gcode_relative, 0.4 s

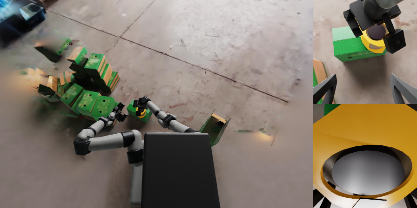R 510 190 179, 25 -5 -97, 16 99 -1, 89. L 381 317 309, 54 -44 -72, -64 -77 0, 72. Camera -157 31 1484, 47 2 -88, 2 -100 -1

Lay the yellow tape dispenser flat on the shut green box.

T1 G91 G1 X0.5 Y-0.2 Z20.3 A-0.2 B-0.1 C0.0 S90.0
T2 G91 G1 X0.0 Y0.0 Z0.0 A0.0 B0.0 C0.0 S72.0
